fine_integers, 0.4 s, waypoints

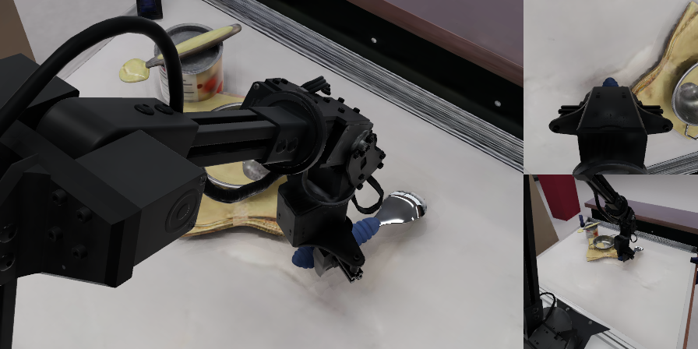R 329 -16 41, 0 1 -100, 44 90 1, 23. Camera 26 -170 621, 47 33 -82, 57 -82 0
32930,-1616,4097,-7041,-30568,-222,2312

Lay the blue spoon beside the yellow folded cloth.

33642,-2070,2990,-3923,-31101,-126,1208
